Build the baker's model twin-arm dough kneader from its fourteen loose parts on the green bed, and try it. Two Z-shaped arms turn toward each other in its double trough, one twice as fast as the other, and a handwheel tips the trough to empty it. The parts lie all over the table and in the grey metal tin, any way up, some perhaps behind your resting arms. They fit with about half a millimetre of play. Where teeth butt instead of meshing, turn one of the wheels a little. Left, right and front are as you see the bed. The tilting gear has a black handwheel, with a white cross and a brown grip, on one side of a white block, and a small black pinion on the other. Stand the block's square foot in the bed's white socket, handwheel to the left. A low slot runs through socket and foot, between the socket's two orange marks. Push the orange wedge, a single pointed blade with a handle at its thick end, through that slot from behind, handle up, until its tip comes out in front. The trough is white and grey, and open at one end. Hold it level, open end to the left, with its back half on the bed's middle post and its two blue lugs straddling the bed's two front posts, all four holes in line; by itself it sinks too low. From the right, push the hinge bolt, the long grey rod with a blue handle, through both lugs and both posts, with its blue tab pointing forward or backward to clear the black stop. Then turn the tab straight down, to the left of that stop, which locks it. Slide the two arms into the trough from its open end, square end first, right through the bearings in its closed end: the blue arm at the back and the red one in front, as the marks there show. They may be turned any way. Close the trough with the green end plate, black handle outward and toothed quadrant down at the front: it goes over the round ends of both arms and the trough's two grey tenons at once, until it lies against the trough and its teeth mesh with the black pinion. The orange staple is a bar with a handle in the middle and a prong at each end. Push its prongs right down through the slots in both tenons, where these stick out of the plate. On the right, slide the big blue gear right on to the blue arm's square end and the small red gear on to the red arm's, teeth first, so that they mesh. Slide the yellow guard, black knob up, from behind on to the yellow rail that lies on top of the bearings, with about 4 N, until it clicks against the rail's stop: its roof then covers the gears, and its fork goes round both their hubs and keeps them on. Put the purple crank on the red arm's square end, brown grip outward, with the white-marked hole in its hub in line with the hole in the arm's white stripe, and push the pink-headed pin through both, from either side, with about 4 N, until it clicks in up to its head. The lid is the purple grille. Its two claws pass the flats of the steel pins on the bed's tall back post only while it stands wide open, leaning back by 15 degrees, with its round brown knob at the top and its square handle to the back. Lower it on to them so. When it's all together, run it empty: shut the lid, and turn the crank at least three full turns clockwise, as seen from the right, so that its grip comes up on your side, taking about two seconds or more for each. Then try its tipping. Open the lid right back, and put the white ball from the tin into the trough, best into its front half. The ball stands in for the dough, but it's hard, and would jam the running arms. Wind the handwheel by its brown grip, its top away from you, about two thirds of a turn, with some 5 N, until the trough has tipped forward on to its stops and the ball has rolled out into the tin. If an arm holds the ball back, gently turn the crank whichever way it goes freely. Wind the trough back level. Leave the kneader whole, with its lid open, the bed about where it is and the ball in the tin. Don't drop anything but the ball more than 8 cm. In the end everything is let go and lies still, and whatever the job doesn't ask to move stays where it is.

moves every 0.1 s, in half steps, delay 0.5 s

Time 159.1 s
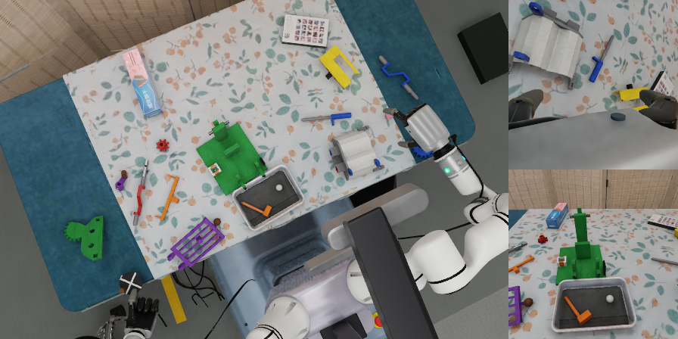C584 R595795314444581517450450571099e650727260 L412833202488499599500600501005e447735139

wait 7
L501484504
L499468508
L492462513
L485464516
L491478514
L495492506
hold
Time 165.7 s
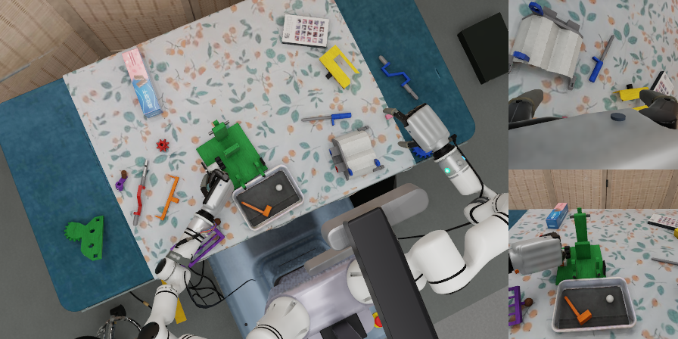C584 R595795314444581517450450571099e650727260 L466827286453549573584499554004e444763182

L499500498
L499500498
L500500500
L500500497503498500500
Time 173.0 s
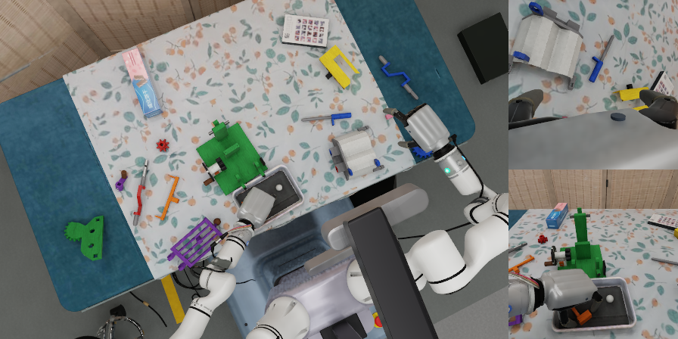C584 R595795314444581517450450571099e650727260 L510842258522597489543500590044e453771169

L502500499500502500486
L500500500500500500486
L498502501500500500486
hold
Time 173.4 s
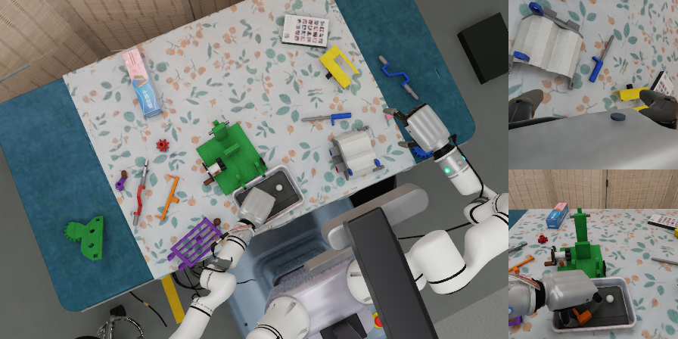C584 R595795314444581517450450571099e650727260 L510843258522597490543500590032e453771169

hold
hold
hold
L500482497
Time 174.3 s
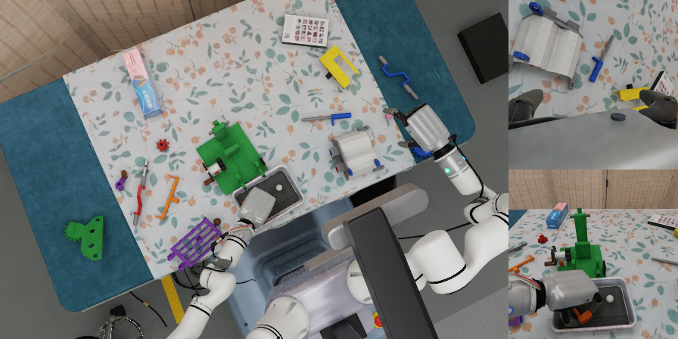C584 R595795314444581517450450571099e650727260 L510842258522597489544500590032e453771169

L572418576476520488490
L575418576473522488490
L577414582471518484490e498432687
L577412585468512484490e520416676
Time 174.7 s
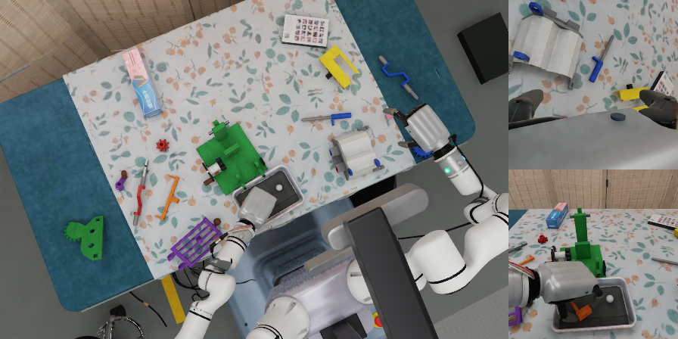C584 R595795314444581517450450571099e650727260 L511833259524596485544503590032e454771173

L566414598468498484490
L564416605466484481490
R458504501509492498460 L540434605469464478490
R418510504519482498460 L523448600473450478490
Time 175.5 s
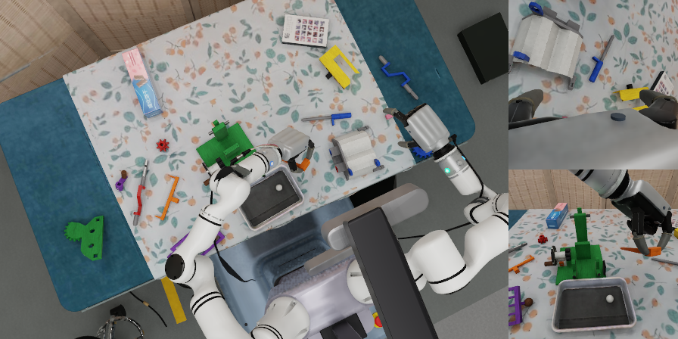C584 R593796314445581519448449569080e648730261 L537802295547571448549528583032e462754226

R360498470527474502500 L461528515506460495490
R362494466528474504500 L462526513508462497490
R377494463525478504500 L479516506504478499490
R391494462522480503500 L493506500502494503490e489492498
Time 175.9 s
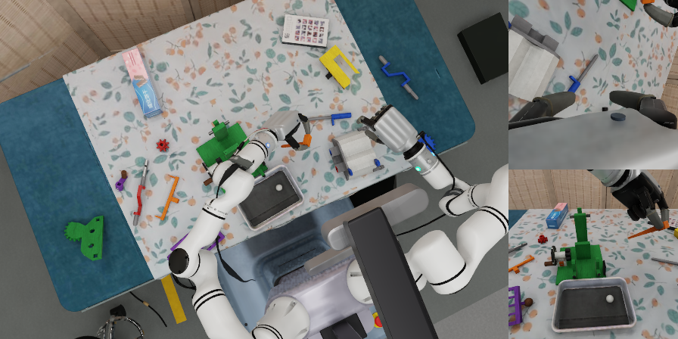C584 R568797314442578524437439548035e642740267 L534800307572561467517530594032e463755226

R438496477512488503500 L501496502e485480506
R478498491
hold
hold
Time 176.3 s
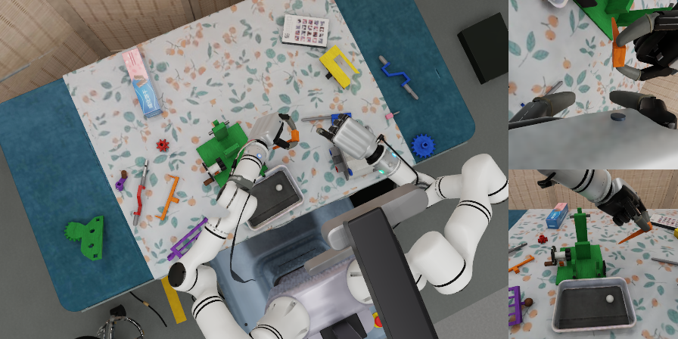C584 R542797308437572529432431524035e632751272 L527805309580559488494527596032e461762219

hold
hold
R488508504498504504500
R479518506495508506500
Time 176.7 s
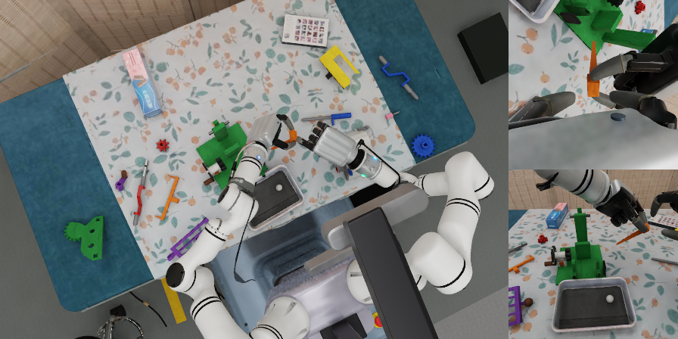C584 R534796305435570529431429516035e627755274 L527804310579560488494527596032e460762219

R476522505495506506500
R479520506496504505500
R485514506
R490508503
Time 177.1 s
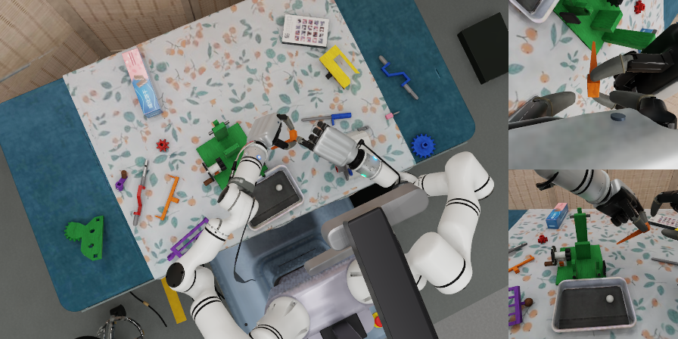C584 R533797305434569530433428518035e625757273 L527804310579560488494527596032e460762219

R492506503
R491508504
R489510506
R489510506
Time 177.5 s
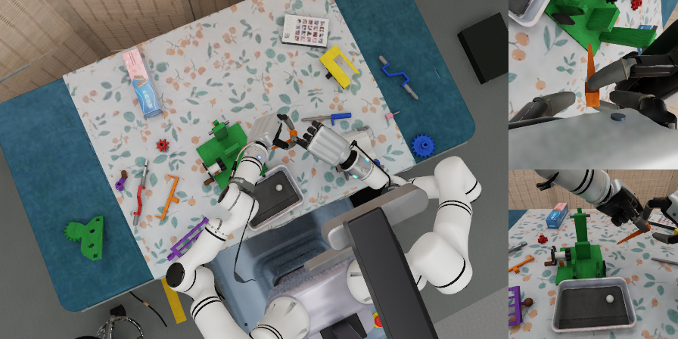C584 R529801306433568530435427521035e622761272 L527804310579560488494527596032e460762219

R490510503
R493506500
hold
R498500501500500500467
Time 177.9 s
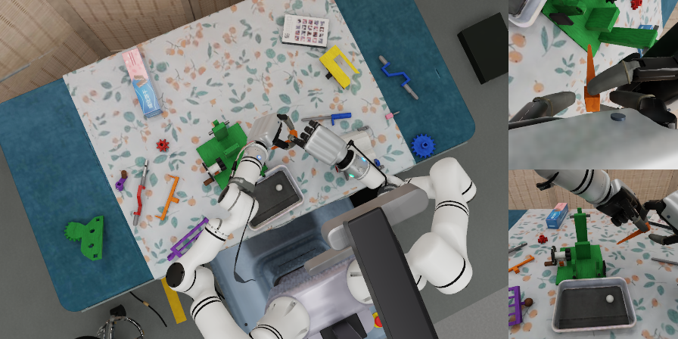C584 R528803307433568530436427521035e620763272 L527804310579560488494527596032e460762219

R498500501500500500467
R500498500500500500490
R500500500500500500489
R500500500500500500489
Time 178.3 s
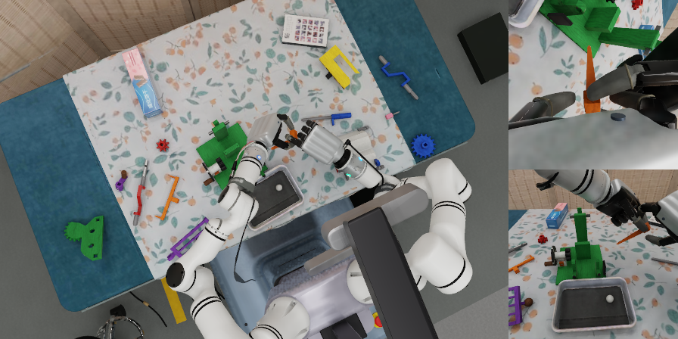C584 R527804307433568530435427521025e619764272 L527804310579560488494527596032e460762219

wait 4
L502500499500500500523
L502500499500500500523
L500502500499500498514
L498502501499500498505
hold
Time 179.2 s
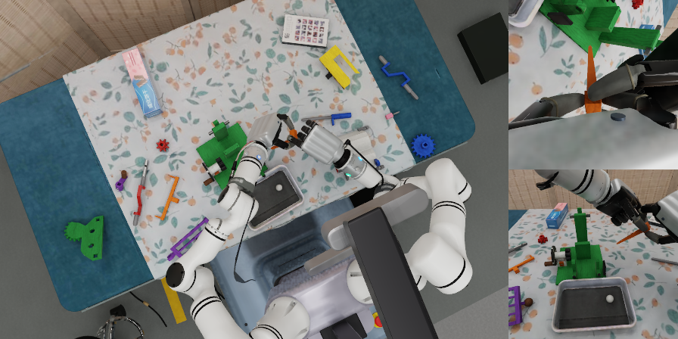C584 R527804308433568530435427521014e618764272 L527804310579560488494527596032e460762219

hold
hold
hold
hold
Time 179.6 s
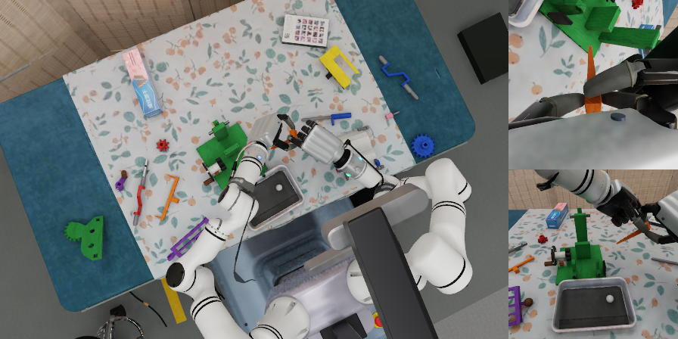C584 R527804308433568530435427521014e618764272 L527804309580559488494527596044e460761219

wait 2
L480484503
L459470506
L447462510
L449462509
L469476506
L488492501
hold
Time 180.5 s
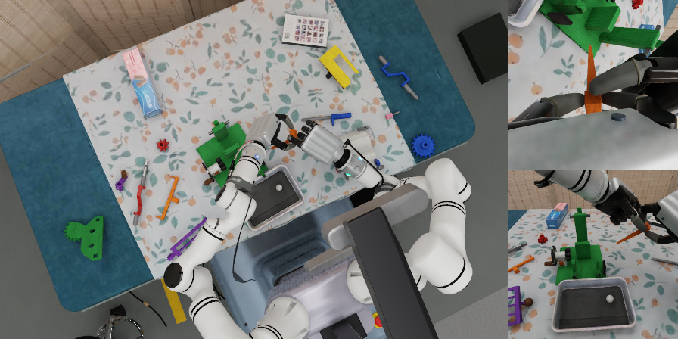C584 R527804308433568530435427521014e618764272 L524801310579560487495527596044e458759219

hold
hold
hold
R510480500488492511490
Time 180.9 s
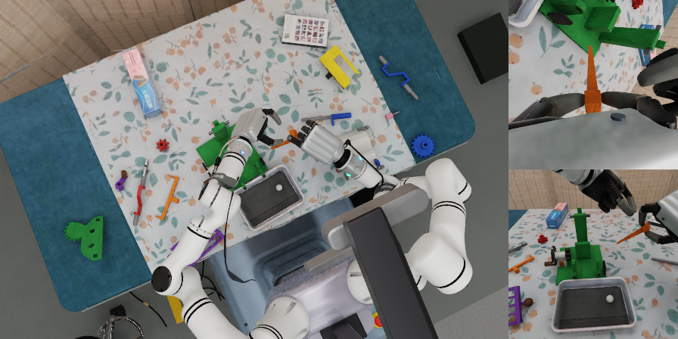C584 R527804308433568530435427521014e619764272 L517797311580559488495527596044e454755218

R522462499478486521490
R536446505475482526490
R540442503472478529490
R546434505470476533490
R548430504465474536490
R549426505463474538490
R549426505463474538490
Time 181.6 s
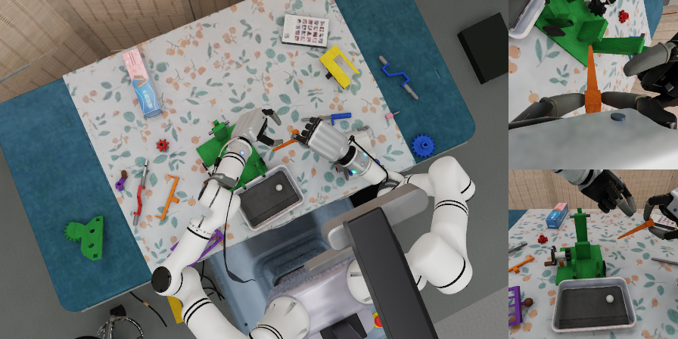C584 R530797306422561513444422527014e621761273 L517797311580559488495527596044e453755218

R551422504463472541490
R552420506461472542490
R549426505463476538490
R544434505467478535490
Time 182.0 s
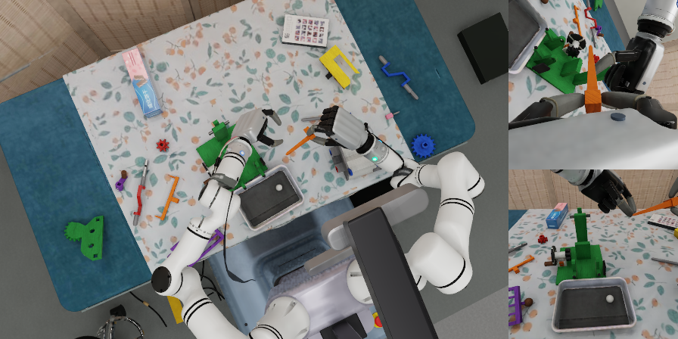C584 R539782306409537482459418540014e623757275 L517797311580559488495527596044e453755218

R537444502472482529490
R530452503476484525490
R518472504486492515490 L513482500494500485486
R506492505 L524466499486502471486
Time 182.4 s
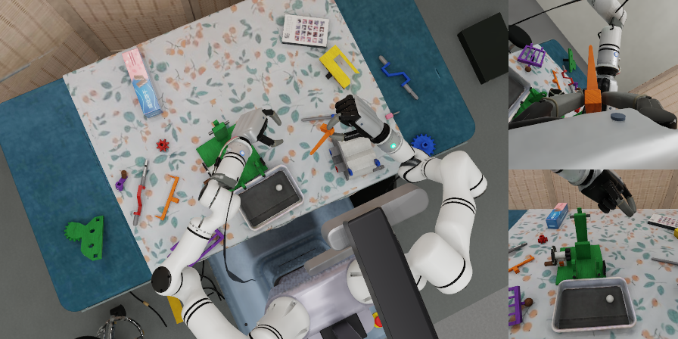C584 R548766306410500456473422556014e624756275 L517797311580559488495527596044e453755218

L535448503483502460493
L540440503478502454500
L548432501475502446500
L553426500470502440500
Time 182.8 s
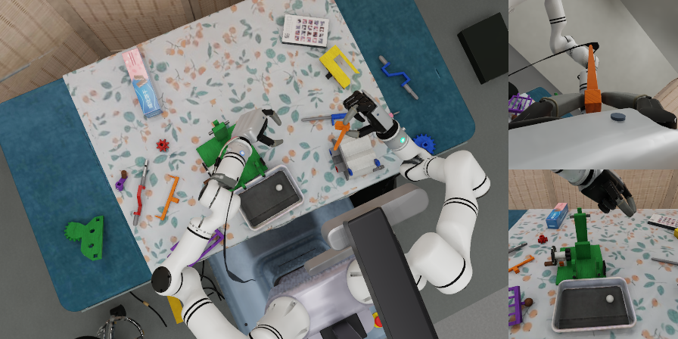C584 R554757306418477448478428566014e625755275 L518796310582556486496530595043e454754219

L558426497469502438500
L558426497469502438500
L553434497472504443500
L546438498476504448500
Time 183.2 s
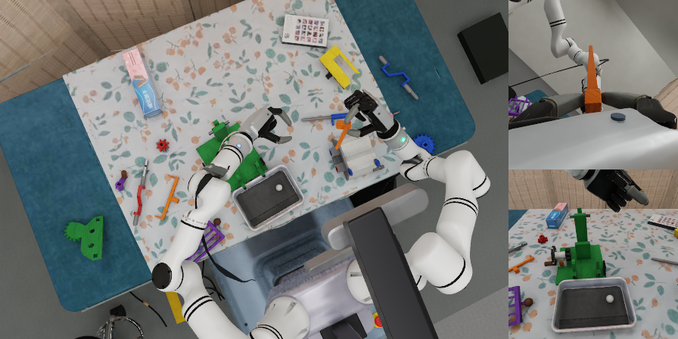C584 R554757307418476448479428566014e625755275 L526786311594527479508543590035e456752222

L539446498479502456500
Re510502493 L536454498481502462500
Re510502493 L522474499489502478500
L507488500497500492500
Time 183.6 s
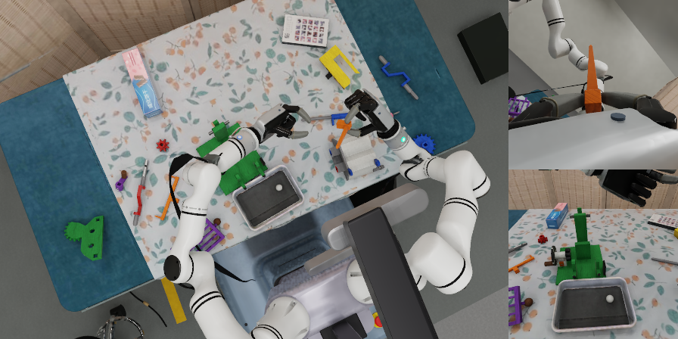C584 R554757307418476448479428566014e625755275 L537771310594477476533554578035e463754227

L500496503
hold
hold
hold
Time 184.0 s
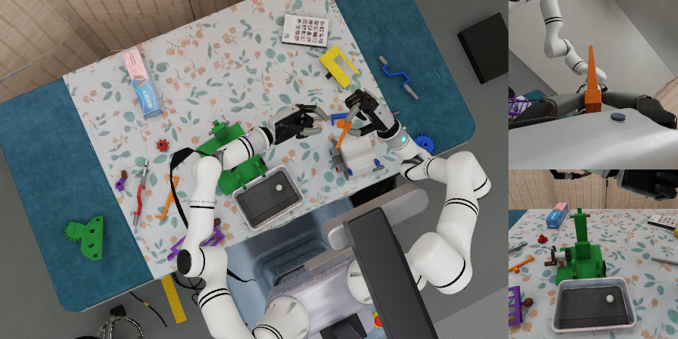C584 R555757307418476449479428567014e626756274 L543764309587455479545554571035e468756229

hold
hold
hold
hold
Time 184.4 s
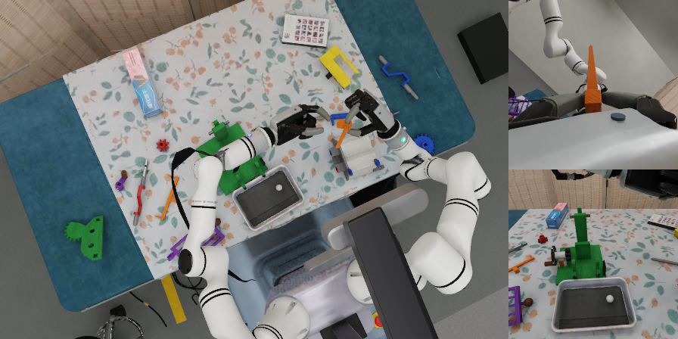C584 R555757307418476448479428566014e626756274 L543764309587455479545553572035e469756229

L513492498500498500500
L525486496499494498500
L527488492
L512496496502496499500
L509496498
L512496499e490492500
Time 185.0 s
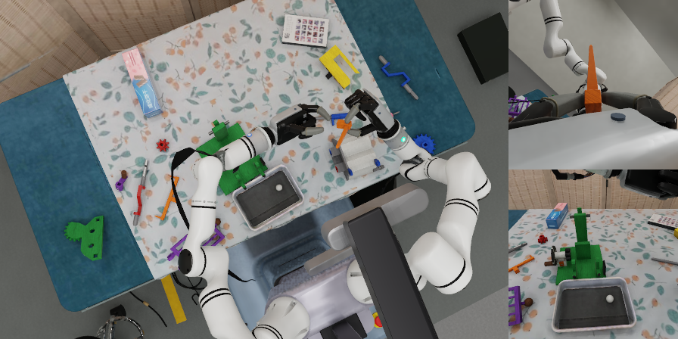C584 R554757307418476449479428566014e626756274 L545762310587454481544554572035e468757228

L515494496e490486503
L512490499
L513490498
L513492498
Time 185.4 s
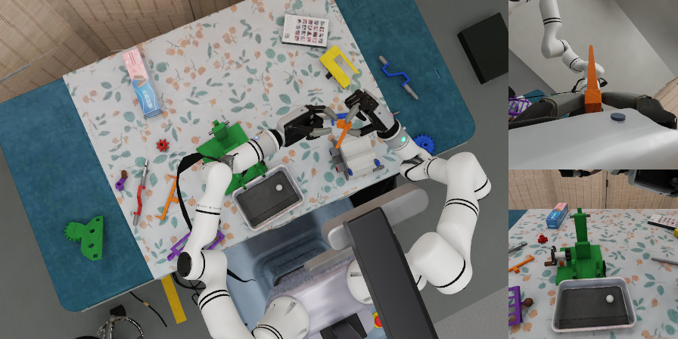C584 R554757307418476449479428566014e626756274 L547761309587454483543553573035e467758227

L510496497
L504496499
hold
L500498500500500500468
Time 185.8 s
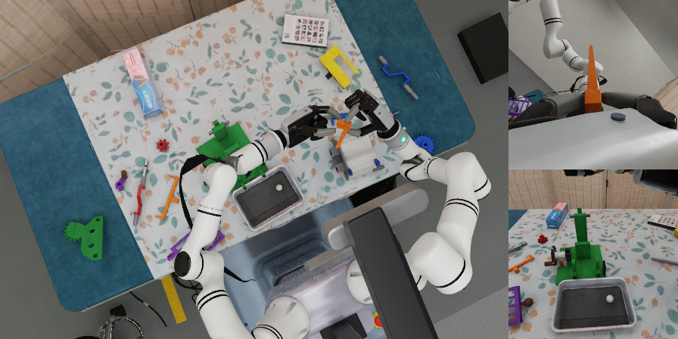C584 R554757307418476449479428566014e626756274 L550760308587453483543553573035e466757227

L500500500500500500468
L500498500500500500490
L500498500500500500490
L500498500500500500490
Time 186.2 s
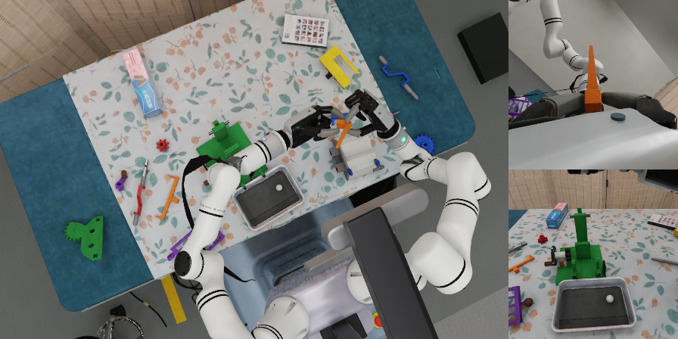C584 R554757307418476449479428566014e626756274 L551759308587453483543553573035e466757227

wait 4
R500500500500500500522
R500500500500500500522
R500500500500500500516
R499500498502498499506
R499500498
hold
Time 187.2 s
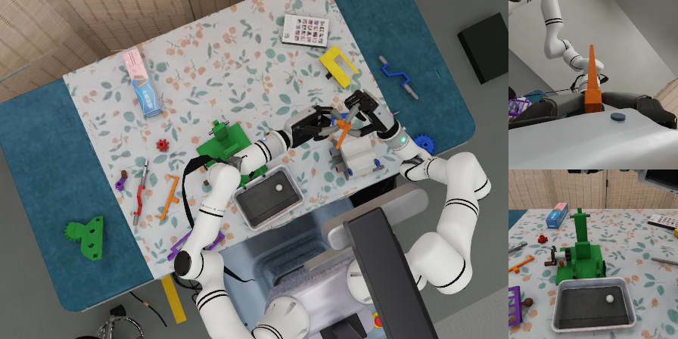C584 R555757307418476448479428566019e626756274 L552759308587454483543553573015e466757227

hold
hold
hold
hold
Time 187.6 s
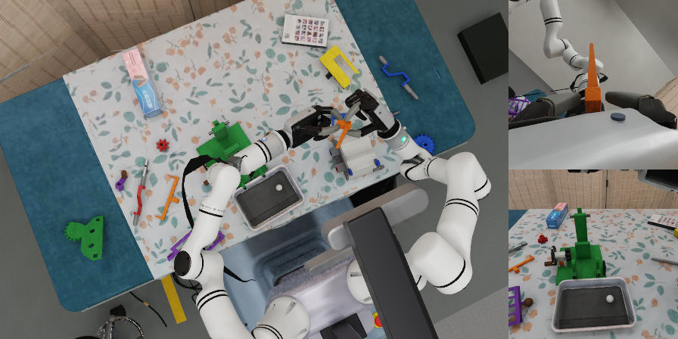C584 R555757307418477449479428566026e626756274 L552759308587454483543553573015e466757227

hold
R521506512
R541512524
R552516533
R552516533
R530512520
R508506507
hold
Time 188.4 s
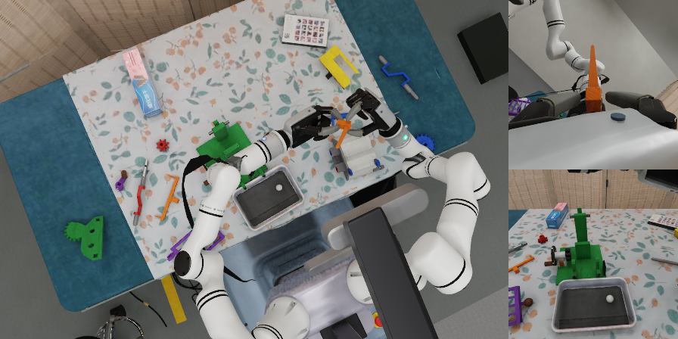C584 R558757309419476447478428566026e625757273 L552759308587454483543553573015e466757227

hold
hold
R501456514496502498508
R500412527493504498508
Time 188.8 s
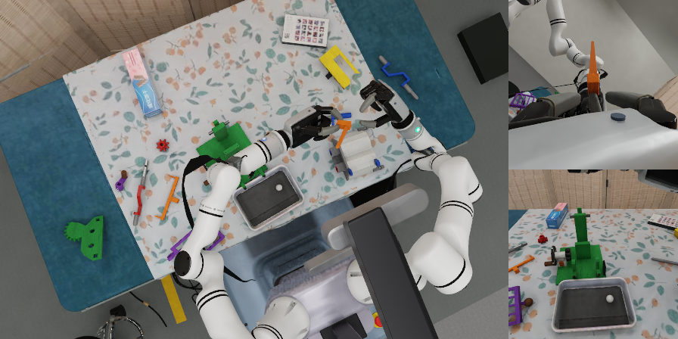C584 R565760313418477448478428566026e624760272 L552759308587454483543553573015e466757227

R491432567474508489506 L507484480504508515490
R476478601458512481500 L514470459507516530490
R472528619446514475500 L512472443514522542490
R478550620442516476500 L505488441516522551490
R491576614439518479500 L489504446517518562490
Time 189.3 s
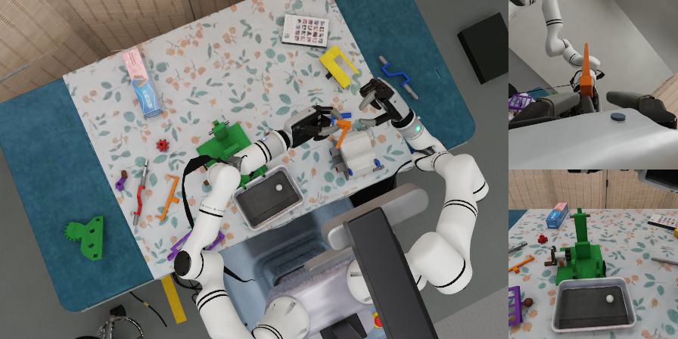C584 R564751315417477449479429568029e627753274 L552759308587454483543553573015e465755227

R500584606437520483500 L478514451519514568490
R514598595434522482500 L457518470523506570490
R520600583434522485500 L442514486527500570490
R531604564433526488500 L421506515531490567490
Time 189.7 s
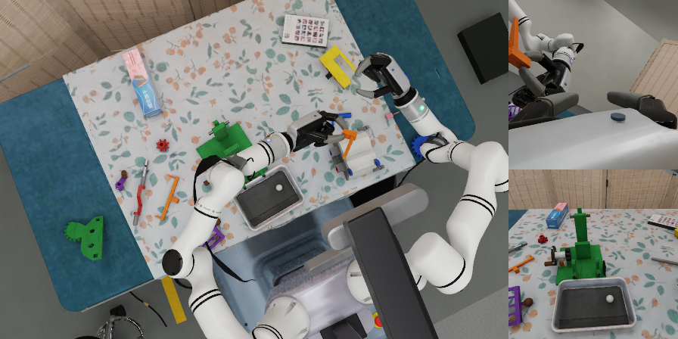C584 R560753338409474467479460589030e632737278 L554754298593478470538559572015e460742230

R535604549434526489500 L410502533534484565490
R539604528431528492500 L393496551536478561490
R542600513434528492500 L383494558536476558490
R543594490434528495500 L376502561531474554490
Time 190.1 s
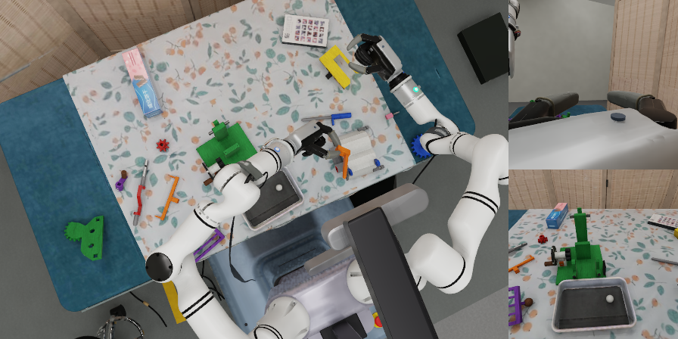C584 R562772358404474493491506599030e630728281 L547757292590527466513559579015e456721230

R544590475434528495500 L376510558525476549490
R539580453434528495500 L375526550517480545490
R536572438435528497500 L375538544511482542490
R530560417433528498500 L380558533503484538490
